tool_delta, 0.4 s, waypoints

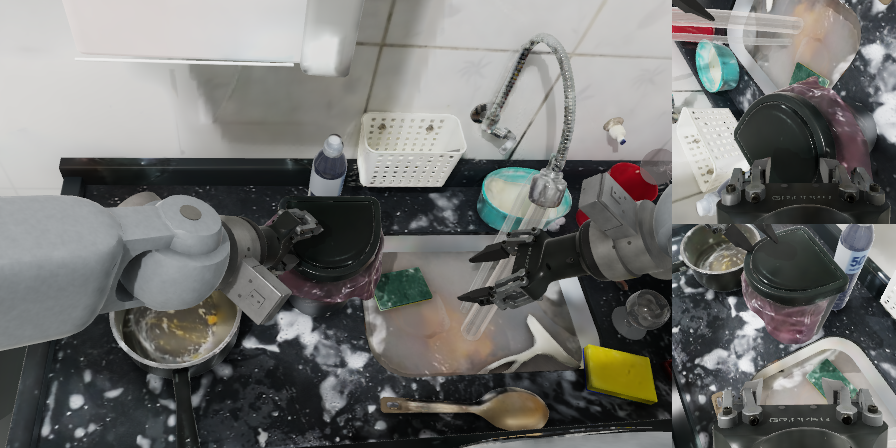R 271 645 360, -51 83 21, 37 0 93, 61. L 54 659 404, 48 72 51, -49 70 -52, 50. Camera 853, 12 83 55, 99 -14 0

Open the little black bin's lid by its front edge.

R499500500500500500499 L494468478520504502499
